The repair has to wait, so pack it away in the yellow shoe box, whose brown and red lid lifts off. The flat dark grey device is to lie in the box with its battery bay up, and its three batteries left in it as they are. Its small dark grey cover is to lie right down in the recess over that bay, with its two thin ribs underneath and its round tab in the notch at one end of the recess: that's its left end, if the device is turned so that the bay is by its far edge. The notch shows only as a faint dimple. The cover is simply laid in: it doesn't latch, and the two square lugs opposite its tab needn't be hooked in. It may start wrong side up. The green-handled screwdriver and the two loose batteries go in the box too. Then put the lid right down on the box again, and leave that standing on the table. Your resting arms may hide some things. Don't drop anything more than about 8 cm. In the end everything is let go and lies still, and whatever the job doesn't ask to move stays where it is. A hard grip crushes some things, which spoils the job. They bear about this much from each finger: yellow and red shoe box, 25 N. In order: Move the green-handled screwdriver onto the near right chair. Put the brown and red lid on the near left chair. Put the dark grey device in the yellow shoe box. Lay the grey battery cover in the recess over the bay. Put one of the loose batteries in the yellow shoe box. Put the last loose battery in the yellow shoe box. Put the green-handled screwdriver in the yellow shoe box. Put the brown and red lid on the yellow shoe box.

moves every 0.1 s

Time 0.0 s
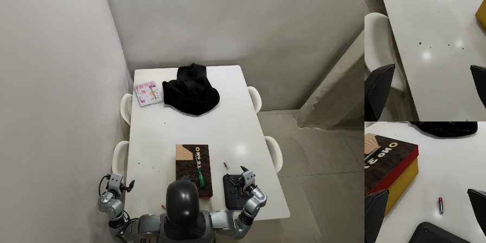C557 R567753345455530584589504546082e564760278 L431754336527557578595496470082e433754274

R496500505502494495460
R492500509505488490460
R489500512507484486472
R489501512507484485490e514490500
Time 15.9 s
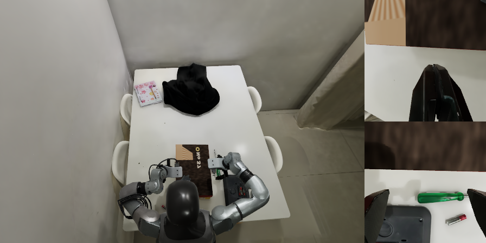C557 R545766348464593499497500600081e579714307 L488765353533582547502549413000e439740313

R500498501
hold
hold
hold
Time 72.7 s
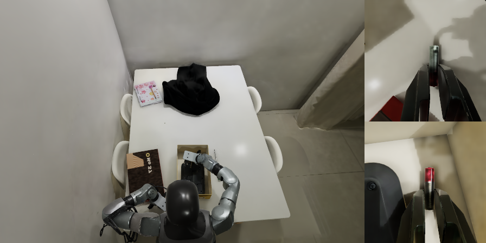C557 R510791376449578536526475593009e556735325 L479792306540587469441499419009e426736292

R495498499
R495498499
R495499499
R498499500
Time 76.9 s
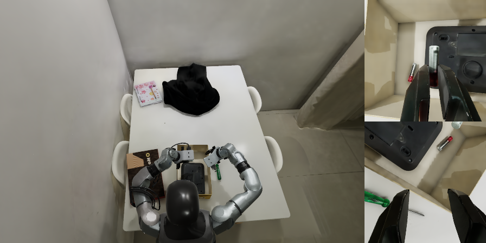C557 R536760365457589515444461573039e574715315 L513764364558580516503517402009e456733325

R522503492503487493500 L523493535511488507491
R522504491503487493500 L522500533510488507491
R522504491503486493500 L524504533510488507491
R521504492503488494500 L522504528509489507491
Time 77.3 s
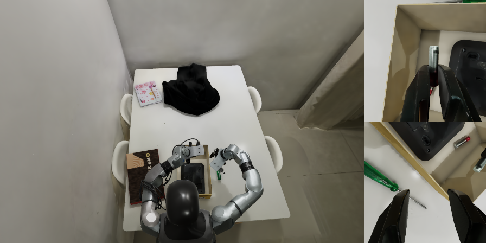C557 R543761362462592512429463560039e575715314 L522766374548583530513527405009e469732327

R519505493503488495500 L510515520507493505491
R518505494503488495500 L501526513505496502491
R518505495504488494500 L501533507504500500491
R511504496502492496500 L504519504503501500491
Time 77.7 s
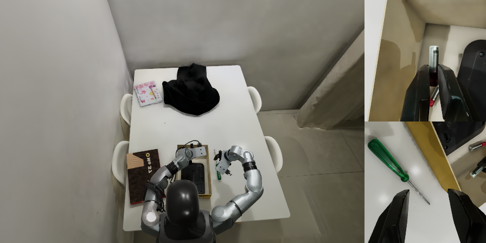C557 R549763360468594511418466547039e575715314 L522777377543584534518530406009e475736326

R509506496502492497500 L504518504503501500491
R510508496502490496500 L504524503503501500491
R512510496503488495500 L504534502503502500491
R509508497502492496500 L504520504503502500491
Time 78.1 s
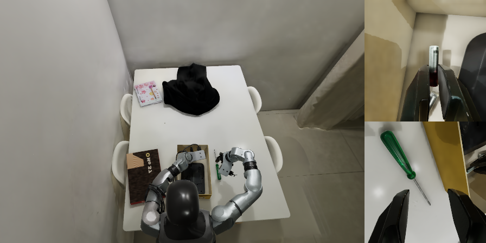C557 R552765359471595510411470534039e574716315 L522788377543584535518530406009e477740324

R508513497502490495500 L503511505503501500491
R507519497504485494500 L503508504503501500491
R507524497504482492500e497515504 L504504502503502500491
R507523498504484492500 L504499502502502500491
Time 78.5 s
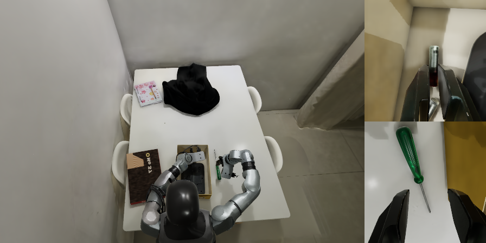C557 R553772358477597509404475516039e573719316 L523792378543583536518531407009e478742323

R504518500504487493500 L504498500
R505513501504490494500 L503498501
R502512500503492496500 L503498500
R502510499502494497500 L502498500
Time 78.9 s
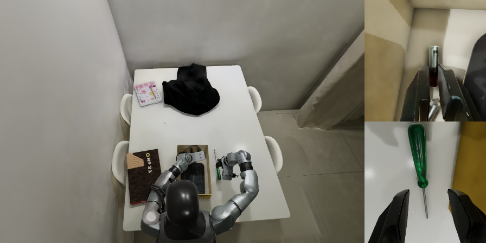C557 R554777358482598511402481503039e573723316 L523792378543583536517532407009e479741323

R501509499501495498500 L502498500
R501508499501495498500 L503498499
R501509499500495498500 L502498500
R501509498500496498500e500497500 L502498500
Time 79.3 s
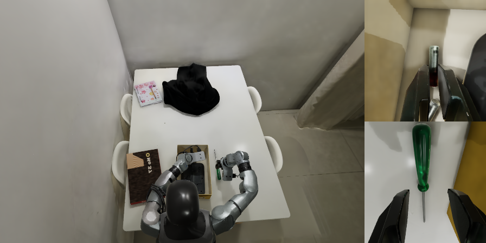C557 R554779358483598511401483496039e573723316 L523792378543583536517532407009e479741323

R501507498500497498500e501495500 L502498500
R502506498 L501498500
R502505497 L501498501
R503502498 L502498500
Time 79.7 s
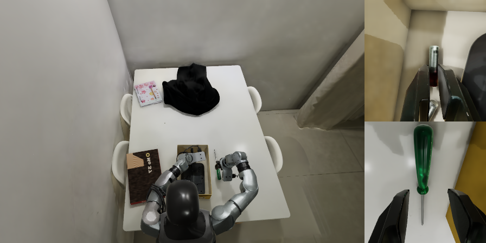C557 R554781358484598511401485493039e572723317 L523791378543583535516531406009e479741323

R502501498 L500499502
R502501499
R502501499
hold
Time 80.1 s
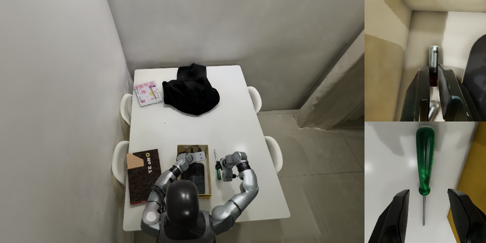C557 R554781358485598511401485493039e573723317 L523791378543583536516532407009e479741323

hold
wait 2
R499506500 L500500500500500500514
R498513500500499500500 L500500500500500500508
R499518500 L500500500500500500505
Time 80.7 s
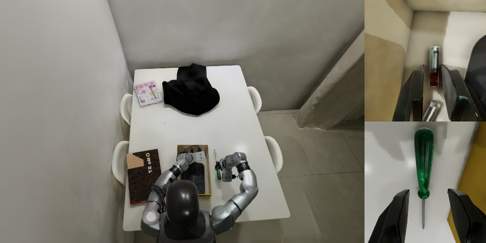C557 R554783358484598511401484494039e572724317 L523791378543583536516532407018e479741323

R499519500
R499516500 L500485500
R500513500 L500470500
R500509501 L502469498
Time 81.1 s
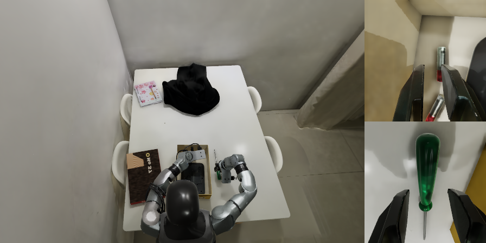C557 R553789358484598511401484493039e572726317 L523783379542582537516534407017e477738325

R500508500 L502468496
R500507500 L501465496
R500507500 L500459498
R500506500 L500471497
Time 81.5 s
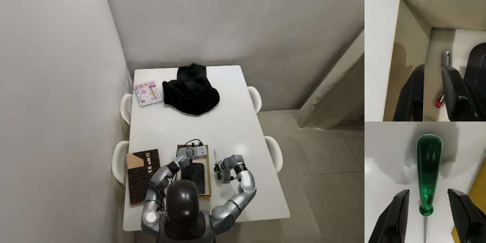C557 R553790358484598511401484493039e572727317 L523772379543582537515534407017e475733327

R500504499 L490475500499499499482
R500503499 L481474503499499500482
R499502499 L480472504500499500494
L476483505
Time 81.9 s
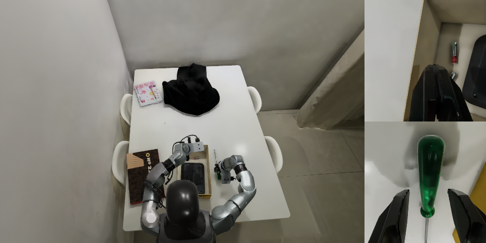C557 R554791358484598511401485493039e571727317 L517763380541583538516534408000e470729328

L468494506500499500500
L462498509501499501500
L474500505
R500500500500499500468 L473500504
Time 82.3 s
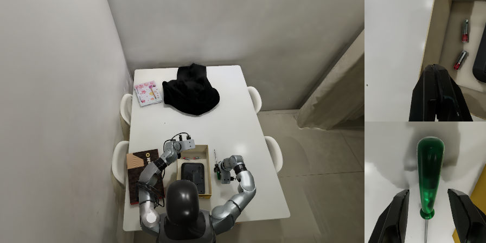C557 R554791358484598511401485493033e571727317 L506762383540583539517535408000e462728327

R500500500500499500468 L467501505501500501500
R500500500500499500480 L459501507502499502500
R500500500500500500490 L473500504
R500500500500500500490 L472500500501500501500
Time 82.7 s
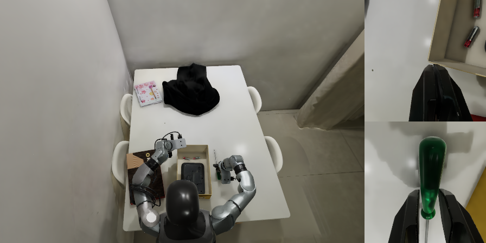C557 R554791358484598511401485492018e571727317 L494762385538583541518537409000e454728325

R500500500500500500490 L466501498501500501500e478508491
L459501497501499502500e474508488
L472498499
L472498496503500501500
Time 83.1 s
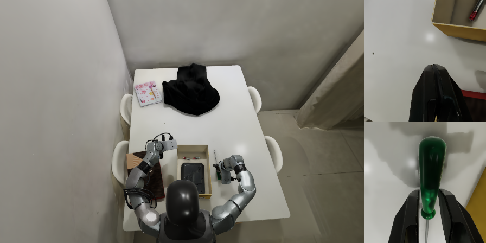C557 R554791358484598511401485492018e571727317 L481763383535584542517538409000e447730321

L468504492
L462505489502499501500
L476502492
L477503490502500500500
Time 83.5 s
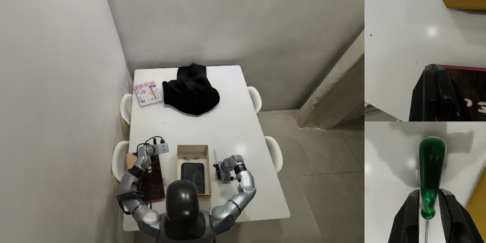C557 R554791358484598511401485492018e571727317 L470765380532584544517540410000e439731316

L472506487
L464508485502499500500
L476504489
L478503488503500500500
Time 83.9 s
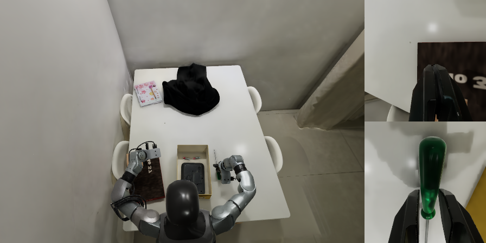C557 R554791358484598511401485492018e571727317 L459769375531584545517541411000e432732308

L473505485503499500500
L466507482503498501500
L477503487
L479502486
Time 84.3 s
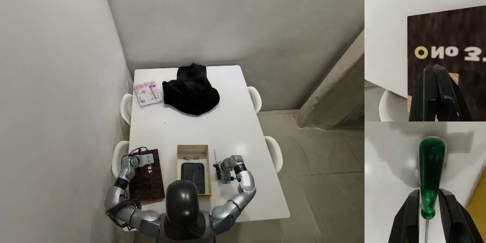C557 R554791358484598511401485492018e571727317 L449772369528584546517543411000e427731300

L475504481503499500500
L469506476503499501500
L480502484e493495479
L481501485503500499500e494494481
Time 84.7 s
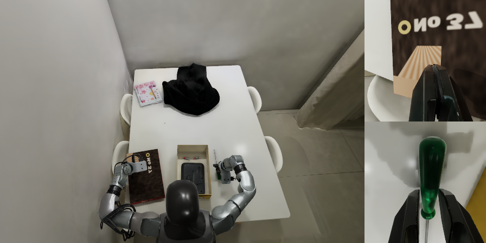C557 R554791358484598511401485492018e571727317 L441776361527584547517544412000e424727292

L475502482503498500500
L468502478503498502500
L477500484504498500500
L482501488504499500500
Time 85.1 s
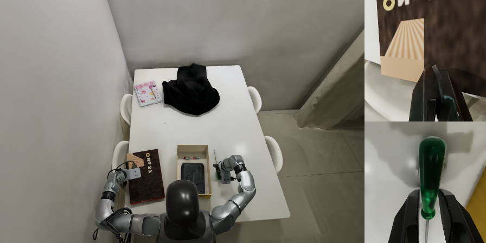C557 R554791358484598511401485492018e571727317 L433778353526583549517546413000e423723286

L483502489503498500500
L482503489
L484504490
L486504491501498501500
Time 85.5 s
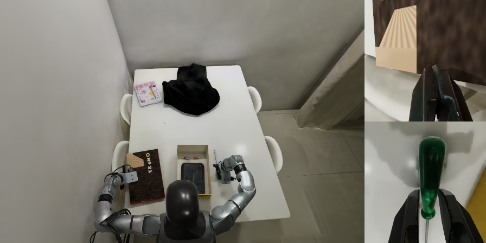C557 R554791358484598511401485492018e571727317 L429780350526582551517548414000e423721284

L486503492
L487502493
L488501494
L488502494499498502500
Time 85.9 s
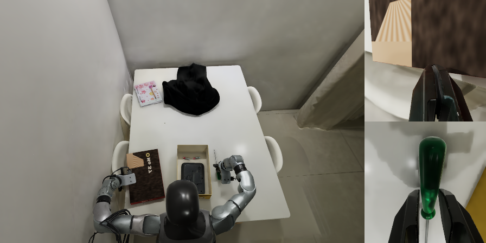C557 R554791358484598511401485492018e571727317 L427781348526581552517549415000e423721284

L488502494499497502500
L488502494500497502500
L490502494499498502500
L492500496
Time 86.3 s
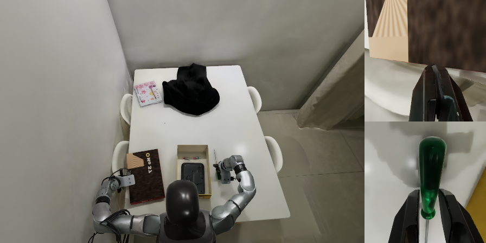C557 R554791358484598511401485492018e571727317 L426782347525581552517549415000e423720283

L492500497
L493500497
L492500497
L493500497
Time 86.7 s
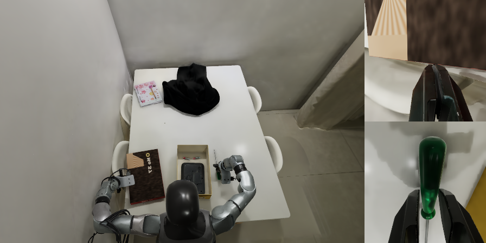C557 R554791358484598511401485492018e571727317 L425782346524582552517549415000e423720283

L495500499
L497499500
L498499500
hold
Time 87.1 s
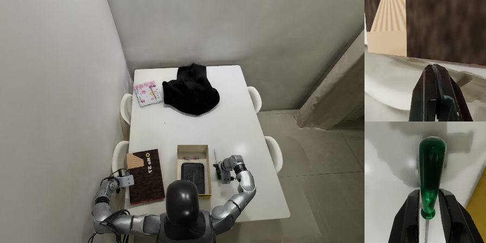C557 R554791358484598511401485492018e571727317 L424782346523582552518549415000e423720283

hold
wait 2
R499486500
R499473500
R495454500500499502490
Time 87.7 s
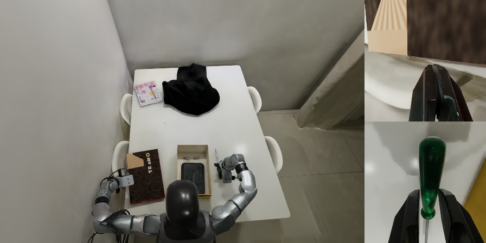C557 R555786358487599511401487492018e572724317 L424782346523582552518549415000e423720283

R491443500500498503490
R486439498499497503490
R482440495499497504490
R474459491498497504490
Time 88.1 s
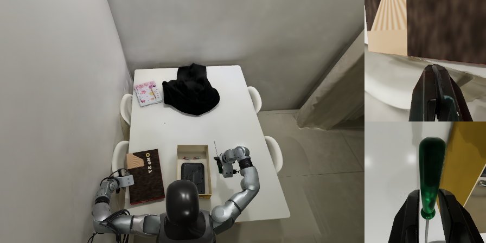C557 R551764359485598513401487489018e572715317 L424782346523582552518549415000e423720283

R466476487497497504490
R460488486497497504490
R458492487498497504490
R457496488499497503490
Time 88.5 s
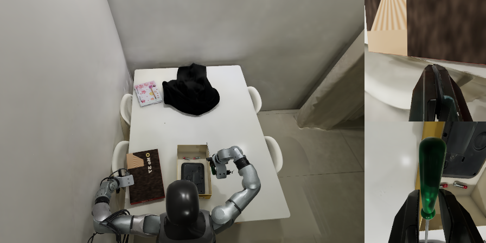C557 R539760354483598510402485485018e571711317 L424782346523582552518549415000e423720283

R456497488499497503490
R455497488499497503490
R455497488499497503490
R456496489500497503490
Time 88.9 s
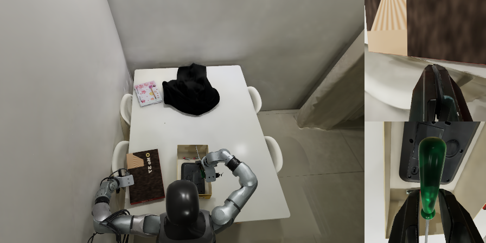C557 R525760350481598509403483480018e567711320 L424782346523582552518549415000e423720283

R458503490500497503490
R459510490500498503490
R466512492500498503490
R479522497
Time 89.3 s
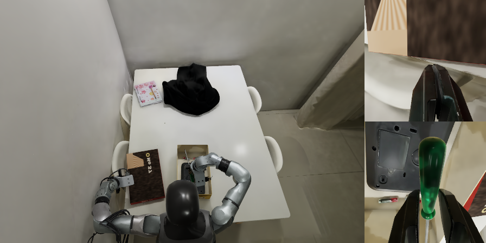C557 R511765345478597506405480477018e562714324 L424782346523582552518549415000e423720283

R488530500
R493529502
R495524503
R496521503e497518501
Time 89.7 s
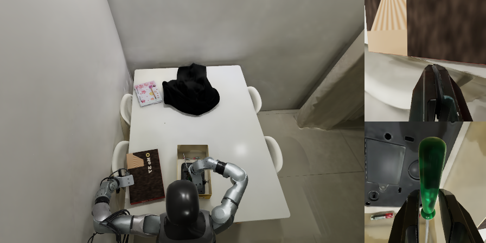C557 R510775345479598506405481477018e561719325 L424782346523582552518549415000e423720283

R496519503e497517501
R495513504
R495508505
R495507504
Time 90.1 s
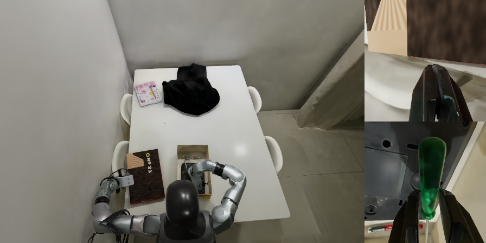C557 R510781345479598507405481477018e561724325 L424782346523582552518549415000e423720283

R495504503
R496504502
R497505501
R497506501
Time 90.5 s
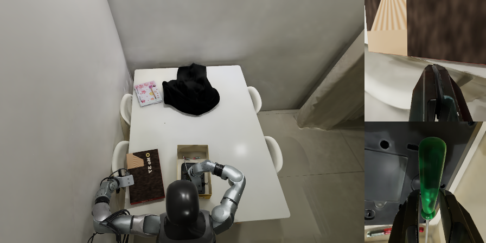C557 R510783345479597507404481478018e560725326 L424782346523582552518549415000e423720283

R497506501
R496504501
R496501501
R496499501
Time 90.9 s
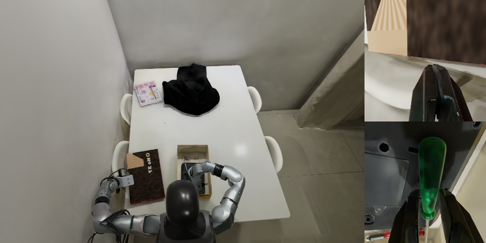C557 R510785345479597507404481477018e560726326 L424782346523582552518549415000e423720283

R496499501
R496499501
R496499501
R497499500
R498499500
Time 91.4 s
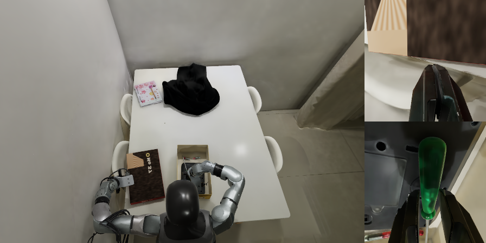C557 R510785346478597507405480477018e560726326 L424782346523582552518549415000e423720283

hold
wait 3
R500499500500500500514
R500499500500500500512
R500500500500500500509
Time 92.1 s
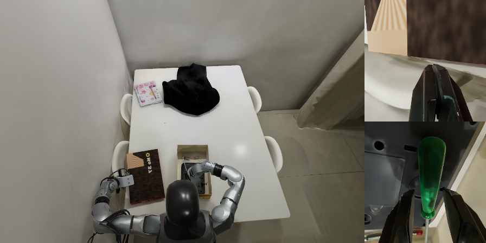C557 R509785346478597507405480477028e560726326 L424782346523582552518549415000e423720283

hold
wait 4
R500482500
R500464500
R498445498
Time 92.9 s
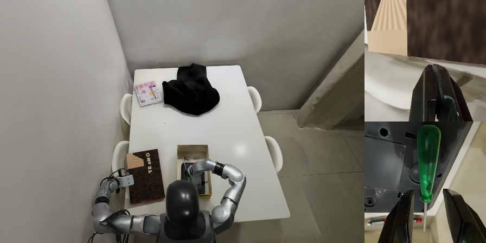C557 R510777347479597510405481477029e560722326 L424782346523582552518549415000e423720283

R497437496497501501500
R488450497494509502540
R479467498491516502540
R474484502489522502539
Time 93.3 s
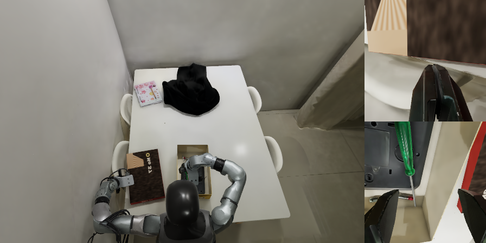C557 R504761347478597507403479487067e557714327 L424782346523582552518549415000e423720283

R474491505489524502521
R474496507490525503509
R475498507490525502500
R475499508491525502500
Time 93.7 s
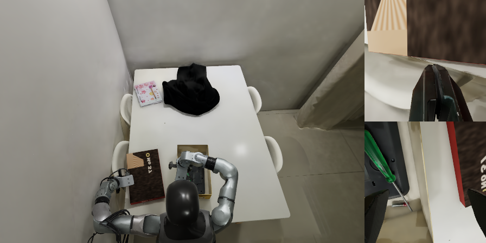C557 R494759348477597502404477516081e548714330 L424782346523582552518549415000e423720283

R475499508491525502500
R476500509491525501500e473494503
R476500509490525501500e472493502
R477504509490525502500
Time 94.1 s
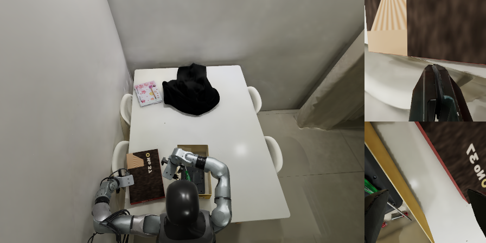C557 R484759349475597498412479543081e538713331 L424782346523582552518549415000e423720283

R479508508490525502500
R483512509492525502500
R485514508492524502500
R489518508492524502500
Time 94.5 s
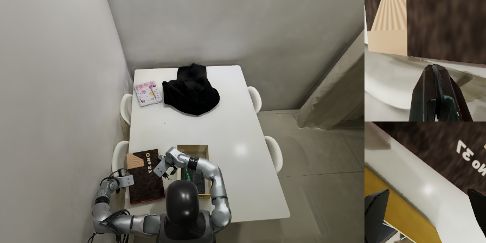C557 R477764350472596495428483568081e530716330 L424782346523582552518549415000e423720283

R491521506491524502500
R494523506491525502500
R496524505492524502500
R499523505493522501500
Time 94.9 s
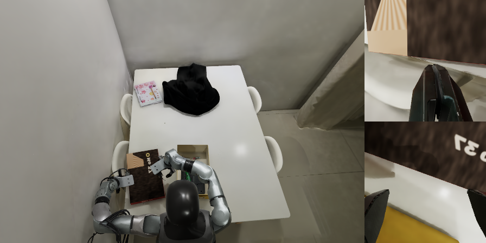C557 R474773351469595492450490586081e526722329 L424782346523582552518549415000e423720283

R501521504494519501500
R501518503495516501500
R501511503497510500500
R501509502497508500500
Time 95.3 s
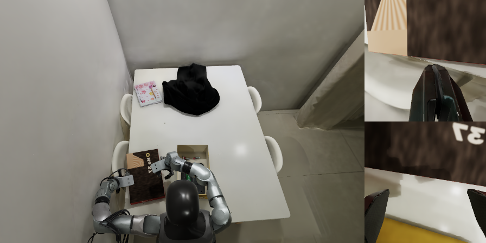C557 R474779352467594492465495593081e524726328 L424782346523582552518549415000e423720283

R501508502497507500500
R501509501497508501500
R501508501498507500500
R500508500498506500500
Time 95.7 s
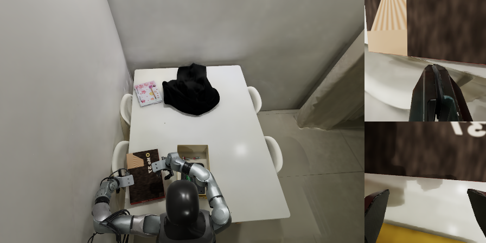C557 R474781352465593492473498596081e524727328 L424782346523582552518549415000e423720283

R500508501498506500500
R501507501498506500500
R501505501499504500500
R501502500
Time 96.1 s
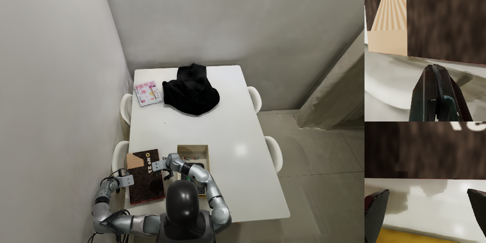C557 R474783352464593492479500598081e523729327 L424782346523582552518549415000e423720283

hold
hold
hold
hold
R497511499 L499510501
